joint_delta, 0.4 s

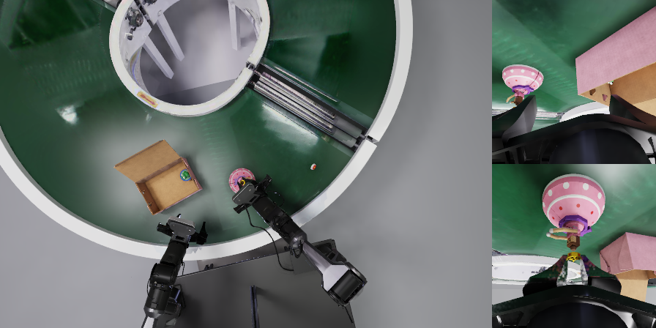R joints 35 95 -55 2 15 1, 360 -74 107, 58 34 -74, -50 86 0, 17. L joints -28 74 -51 -4 38 4, 280 128 156, 58 -29 -76, 50 87 4, 80. Camera 380 -85 1189, 4 -2 -100, -26 -97 1

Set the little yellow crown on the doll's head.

R500510518506472495497 L500500500500500500499
